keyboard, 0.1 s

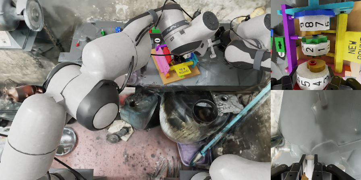R 430 836 630, -17 90 41, 31 44 -84, 20. L 182 808 540, -19 95 26, 29 30 -91, 63. Camera 922, 1 92 39, 100 -1 0

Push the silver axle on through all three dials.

R> d1 x20 L> x41
